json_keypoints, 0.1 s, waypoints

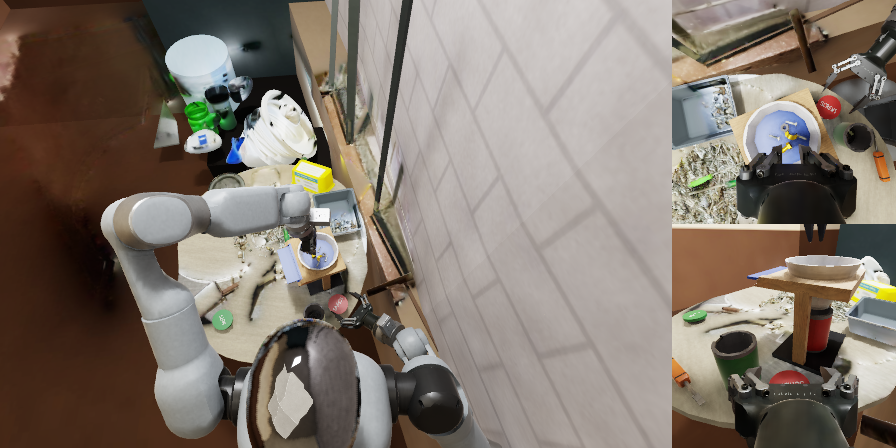R 295 -61 74, 57 67 -47, 76 -65 0, 85. L 422 21 236, 0 -16 -99, -100 5 -1, 25. Camera -13 -34 1281, 45 -1 -89, -2 -100 1
{"right": {"points": [226.2, -141.8, 130.1, 254.7, -26.9, 73.9, 334.8, -95.0, 73.7]}, "left": {"points": [421.1, 39.9, 354.9, 399.3, 21.6, 236.2, 444.0, 19.4, 236.8]}}

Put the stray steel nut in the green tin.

{"right": {"points": [226.8, -142.3, 130.2, 255.0, -27.4, 73.6, 335.5, -96.0, 73.3]}, "left": {"points": [431.2, 23.7, 353.5, 407.1, 12.1, 234.3, 451.9, 4.7, 234.6]}}
